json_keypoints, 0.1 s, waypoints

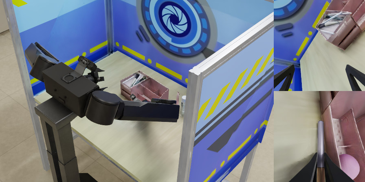R 483 34 18, 39 62 -68, 91 -16 38, 12. L 421 272 154, 94 -12 -32, -34 -54 -77, 97. Camera -744 -1095 1513, 57 53 -63, 69 -73 0
{"right": {"points": [436.5, -40.4, 99.1, 468.8, 36.7, 11.5, 498.2, 31.5, 23.7]}, "left": {"points": [308.6, 286.7, 193.2, 401.6, 240.4, 109.3, 440.8, 303.9, 199.5]}}

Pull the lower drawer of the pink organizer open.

{"right": {"points": [412.4, -45.2, 144.0, 450.7, 30.7, 58.4, 473.5, 24.6, 66.8]}, "left": {"points": [329.1, 253.9, 183.0, 420.8, 220.3, 91.9, 461.9, 252.0, 196.9]}}
